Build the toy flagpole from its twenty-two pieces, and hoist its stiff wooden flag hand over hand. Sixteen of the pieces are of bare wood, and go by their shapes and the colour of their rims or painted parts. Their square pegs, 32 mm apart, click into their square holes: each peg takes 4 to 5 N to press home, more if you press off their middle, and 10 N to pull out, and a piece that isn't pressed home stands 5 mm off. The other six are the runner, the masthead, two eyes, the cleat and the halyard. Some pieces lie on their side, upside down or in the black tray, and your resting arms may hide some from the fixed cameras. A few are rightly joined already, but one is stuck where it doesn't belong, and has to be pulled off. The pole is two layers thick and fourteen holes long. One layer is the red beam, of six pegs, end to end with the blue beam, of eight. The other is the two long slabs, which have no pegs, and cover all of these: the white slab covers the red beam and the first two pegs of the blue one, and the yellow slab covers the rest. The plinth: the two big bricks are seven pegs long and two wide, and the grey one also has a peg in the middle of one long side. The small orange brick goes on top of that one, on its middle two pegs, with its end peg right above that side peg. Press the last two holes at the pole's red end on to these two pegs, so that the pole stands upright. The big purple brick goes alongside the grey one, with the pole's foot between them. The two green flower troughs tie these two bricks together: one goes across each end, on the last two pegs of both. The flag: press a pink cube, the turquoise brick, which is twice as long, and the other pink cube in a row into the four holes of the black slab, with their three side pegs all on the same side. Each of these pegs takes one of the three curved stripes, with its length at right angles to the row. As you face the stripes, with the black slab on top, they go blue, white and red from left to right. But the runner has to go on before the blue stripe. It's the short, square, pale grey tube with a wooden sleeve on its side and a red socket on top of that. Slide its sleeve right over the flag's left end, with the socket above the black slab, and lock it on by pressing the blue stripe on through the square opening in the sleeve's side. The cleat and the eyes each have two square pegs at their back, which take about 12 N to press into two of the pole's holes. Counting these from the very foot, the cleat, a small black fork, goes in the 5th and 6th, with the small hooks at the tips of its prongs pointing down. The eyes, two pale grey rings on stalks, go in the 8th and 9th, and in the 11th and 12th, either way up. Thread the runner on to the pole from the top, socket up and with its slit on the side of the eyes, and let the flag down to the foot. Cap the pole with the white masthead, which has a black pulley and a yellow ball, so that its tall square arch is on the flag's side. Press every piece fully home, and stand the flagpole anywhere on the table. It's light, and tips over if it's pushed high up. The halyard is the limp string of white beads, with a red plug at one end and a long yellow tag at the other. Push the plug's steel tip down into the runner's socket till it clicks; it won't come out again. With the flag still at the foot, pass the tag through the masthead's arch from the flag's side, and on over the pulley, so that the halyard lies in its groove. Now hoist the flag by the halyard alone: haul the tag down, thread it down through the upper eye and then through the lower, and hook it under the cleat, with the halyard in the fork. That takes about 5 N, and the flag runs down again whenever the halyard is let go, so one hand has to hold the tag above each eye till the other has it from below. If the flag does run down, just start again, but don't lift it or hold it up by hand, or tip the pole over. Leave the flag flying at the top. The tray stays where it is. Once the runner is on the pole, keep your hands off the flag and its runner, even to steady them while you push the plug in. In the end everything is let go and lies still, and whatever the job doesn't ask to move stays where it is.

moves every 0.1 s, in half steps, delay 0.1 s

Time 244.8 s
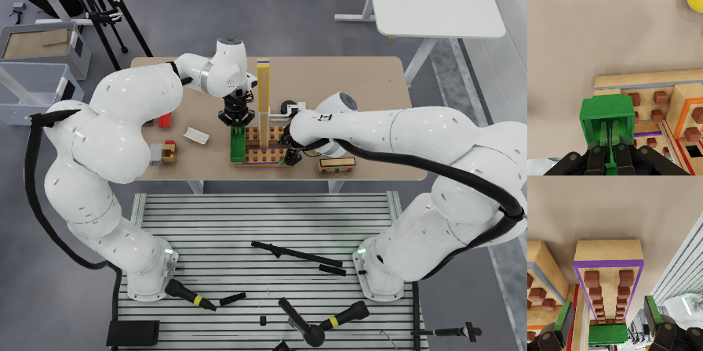C566 R512749389448586499506503400072e598625312 L475744411501597477600499499002e415632335

R526486497513476499487 L478462534511510491540
R529488497515474498500 L472504556517516485540
R524492498511480498500 L475518549515512486540
R523490496511480498500 L477508548515512486540
R524490498513474499500 L478500554520516486539
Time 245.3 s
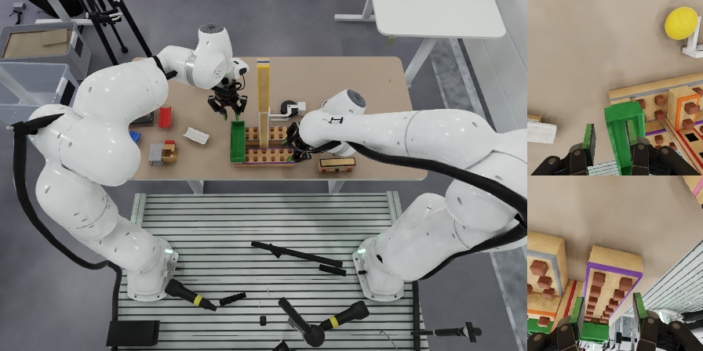C566 R519747388451587499529515406054e604625308 L469738423510599489598489486043e411630332

R524492498511480498500 L474506547515512486531
R526490497511480498500 L475508545515512486522
R524490498515474498500 L479504556520516486514
R521492497511480498500 L478502550517512490506
R526492497511480498500 L476506546517512490500
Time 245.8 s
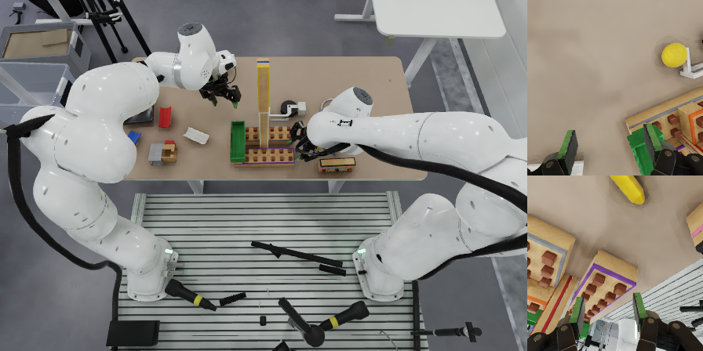C566 R524745388452588499547524415054e608625306 L463739436519598502595482473074e408630332

R526492497515474498500 L479504556521516488500
R524492498511480498500 L478506550517512490500
R524492498509478499500 L475506549517514490500
R524492498512472497500 L482502557523516489500
R522492499511480498500 L478506550519512489500
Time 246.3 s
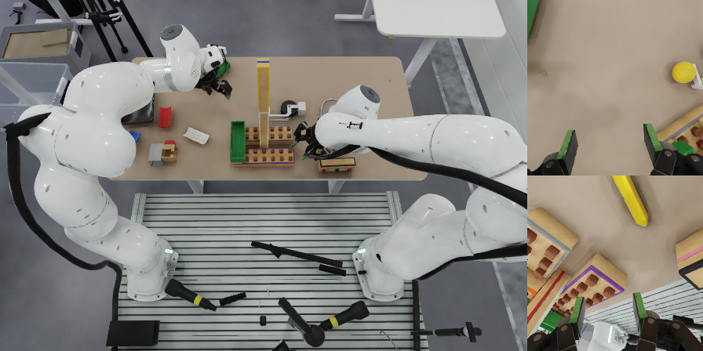C566 R530744387455589498565532431054e612625303 L457739449529594516588480457074e407631335

R523492496511480498500 L475510549518512492500
R526494497513474499500 L483502558523516491500
R524494498511480498500 L479504552518512492500
R524494498511480498500 L478510550518512492500
R523494496512472497500 L481504559525514492500
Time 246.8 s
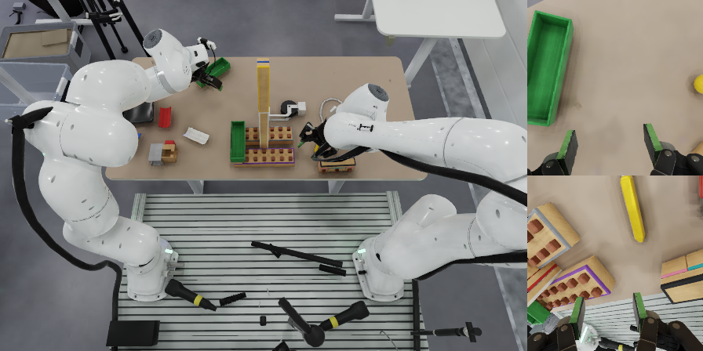C566 R536742387457590499578537449054e616626299 L450741462539588528581483443074e406633340

R522494499509478499500 L479508552521510492500
R525492499509480499500 L481516550519510493500
R526494497512474497500 L480510560525514492500
R523496496511478498500 L477512553522510494500
R524494498509480499500 L479518552522510494500
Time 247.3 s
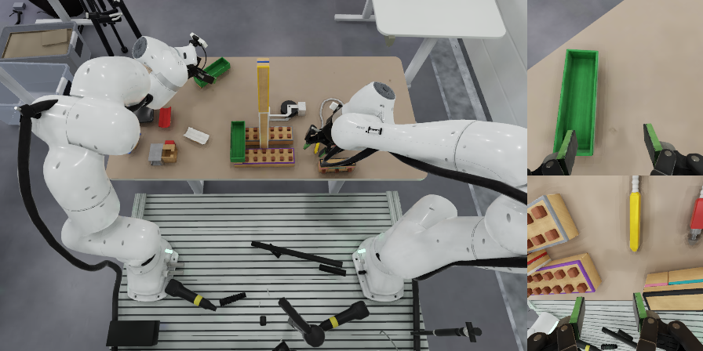C566 R542741387459591499588539472054e620627297 L443743476547578541573492432074e404637348

R526496497511474498500 L482512557526512494500
R524494498511478498500 L478518554524508493500
R526494497511476498500 L488512530510504497500
R530494496515468498500 L504496507
R536494498515466498500 L505492497
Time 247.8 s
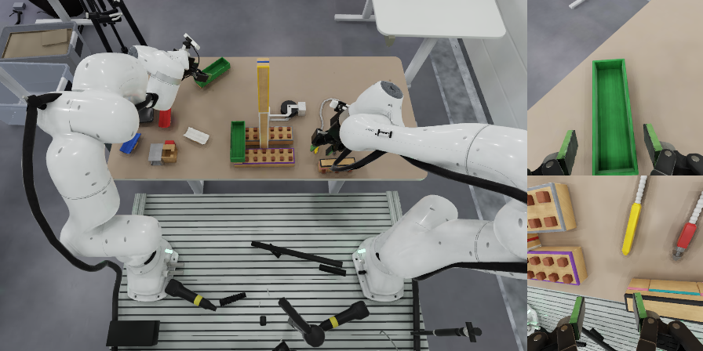C566 R548741386461592499592539497054e624628293 L439747486553570549568500426074e400643357

R536492495515466498500
R534494494514464496500
R535492496514464496500e512508477
R536494498512466497500
R536492498512466497500
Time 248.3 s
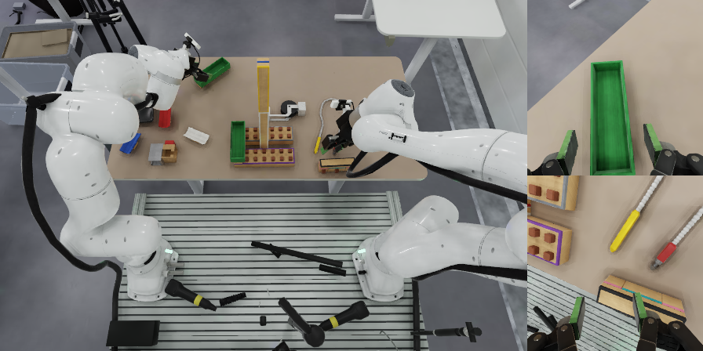C566 R557739386464593499588534533054e629630289 L439746486553570549568500426074e400643356

R532494495513464499500
R534492494513464499500
R535494496512464497500
R535492496514464496500
R533492497512464497500
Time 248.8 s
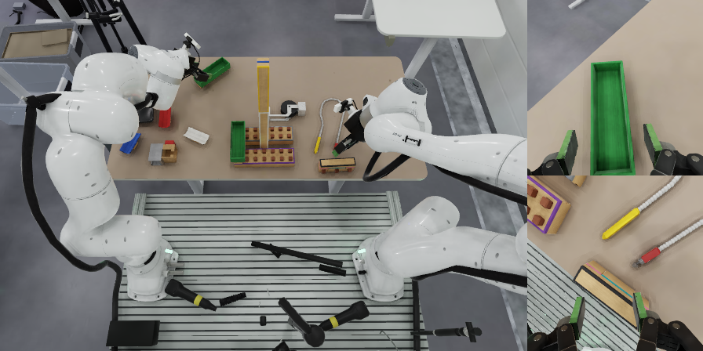C566 R566738385467594499572526564054e634633284 L439746486553570549568500426074e400643356

R535492496512466497500
R536492498512464497500
R535492496512464497500
R535492496511464498500
R535492496511464498500
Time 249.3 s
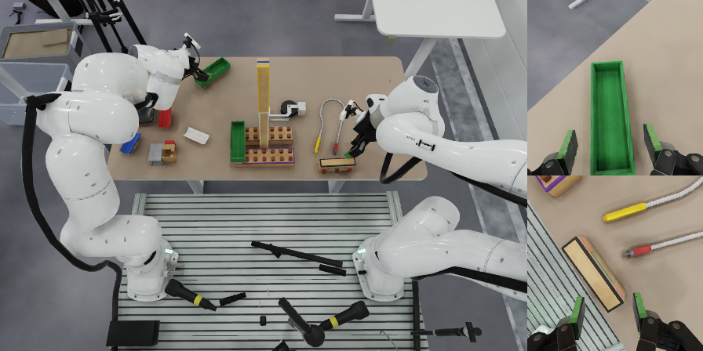C566 R575737384470596499547515587054e639637280 L439746486553570549568500426074e400643356

R533492497511464498500
R533490497512464497500
R531490498511468498500
R528492496508474498500
R521494497506478499500
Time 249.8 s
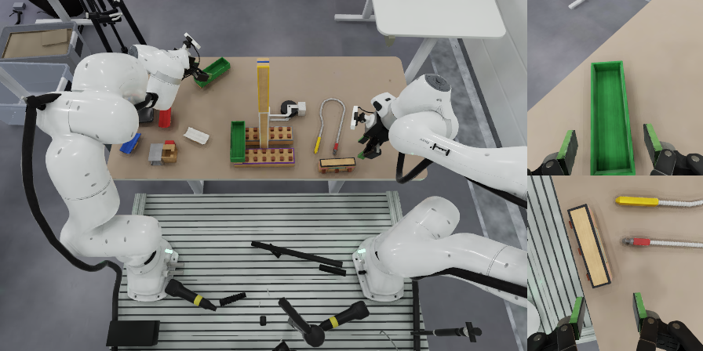C566 R583735384473596499517505598054e644641276 L439746486553570549568500426074e400643356

R511496498504488500500
R511496498503490501500
R513496499504486500500
R515494498504484500500
R515494498504484500500
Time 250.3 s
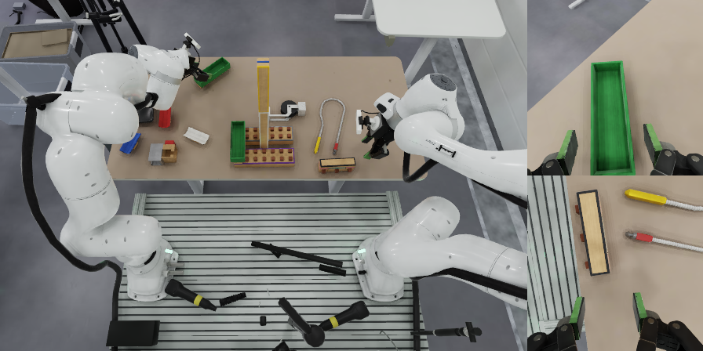C566 R587734384474597500503501600054e646643275 L439746486553570549568500426074e400643356

R512494497503486498500
R506496499502492499500
hold
hold
hold
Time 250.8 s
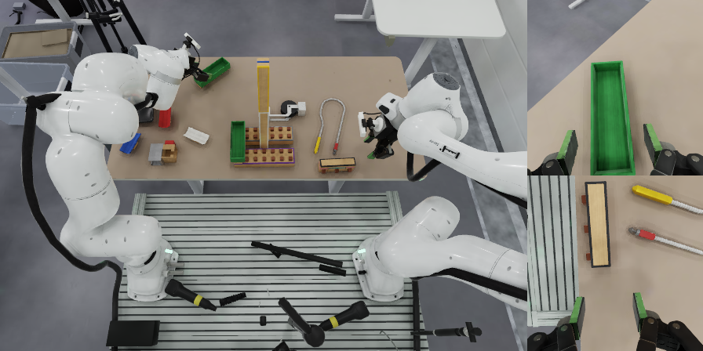C566 R589734384475597499496500600054e647644274 L439746486553570549568500426074e400643357

hold
L511516512
L521528520
L522532522
L516522519
L513512514
L510514513
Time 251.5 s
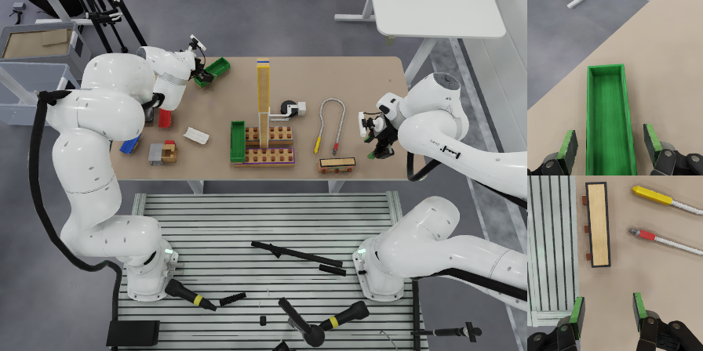C566 R589734384475597499495499600054e647644274 L444752490553570548567500426074e401648361

L509516511
L507508508
L506506506
L506508506
L507512508
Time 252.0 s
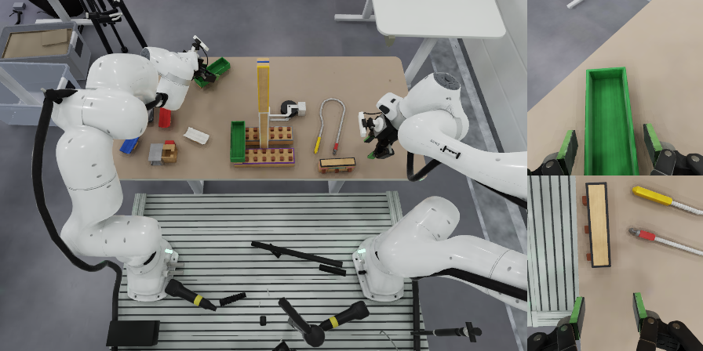C566 R589734383475597499495499600054e647644274 L446755492553570548567500426074e402650364

L508512509
L506506506502498499460
L502502503502498499460
L500500500500500500460
L499500498501500502460
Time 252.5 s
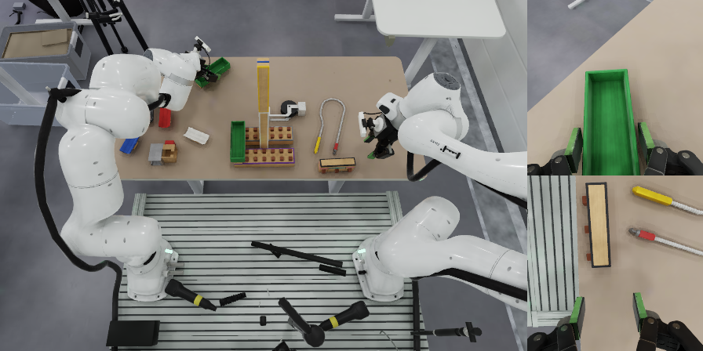C566 R588734383475597499495499600054e647644274 L447756493553569549568500427059e403652365

L499500498500500500460
L499500498500500500460
L499500498500500500460
L499500498500500500460
hold
